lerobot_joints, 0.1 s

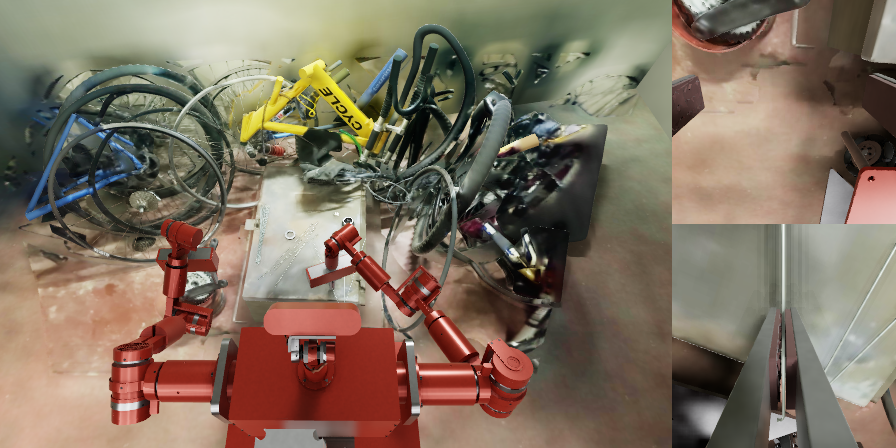R joints 161 -113 -135 -31 34 95 21, 426 -17 30, 7 1 -100, 37 -93 1, 2. L joints -122 -88 103 -111 -14 141 -22, 391 414 137, -1 0 -100, 4 -100 0, 94. Camera -190 -42 1325, 56 1 -83, 1 -100 0
{"right_j1.pos": 161.4, "right_j2.pos": -113.1, "right_j3.pos": -134.8, "right_j4.pos": -31.4, "right_j5.pos": 33.9, "right_j6.pos": 95.0, "right_j7.pos": 21.2, "right_grip.pos": 2, "left_j1.pos": -122.0, "left_j2.pos": -87.7, "left_j3.pos": 102.7, "left_j4.pos": -110.6, "left_j5.pos": -13.8, "left_j6.pos": 141.2, "left_j7.pos": -22.2, "left_grip.pos": 100}

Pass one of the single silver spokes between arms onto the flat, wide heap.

{"right_j1.pos": 160.8, "right_j2.pos": -112.3, "right_j3.pos": -132.2, "right_j4.pos": -33.7, "right_j5.pos": 34.0, "right_j6.pos": 94.9, "right_j7.pos": 25.0, "right_grip.pos": 0, "left_j1.pos": -122.0, "left_j2.pos": -87.7, "left_j3.pos": 102.7, "left_j4.pos": -110.6, "left_j5.pos": -13.8, "left_j6.pos": 141.2, "left_j7.pos": -22.2, "left_grip.pos": 100}
